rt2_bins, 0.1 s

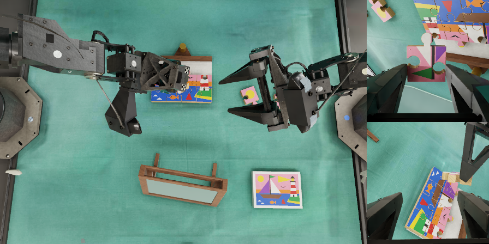R 18 -78 157, -9 88 -46, 81 33 49, 54. L 70 27 119, 15 -59 -80, 33 79 -52, 37. Camera -133 8 664, 19 1 -98, 1 -100 0

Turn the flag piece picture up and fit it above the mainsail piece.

0 129 126 125 122 137 118 15 132 128 124 140 134 133 155
